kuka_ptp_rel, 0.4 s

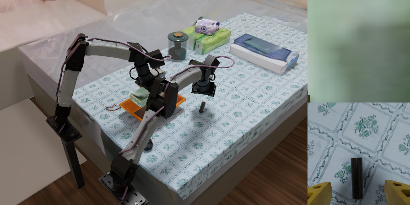R joints 7 143 136 -54 -9 -19, 589 -128 100, 47 21 -86, 47 -88 4, 52. L joints -29 112 96 -59 -7 -29, 389 40 121, 29 -1 -96, 1 -100 2, 73. Camera -325 -769 943, 52 57 -64, 74 -67 0

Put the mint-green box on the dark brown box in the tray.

R: PTP_REL {A1 -0.01, A2 2.04, A3 1.94, A4 -1.20, A5 0.10, A6 -0.24}
R: GRIP(51.7)
L: PTP_REL {A1 -0.98, A2 1.60, A3 -1.68, A4 2.93, A5 -0.68, A6 -0.93}
L: GRIP(31.1)
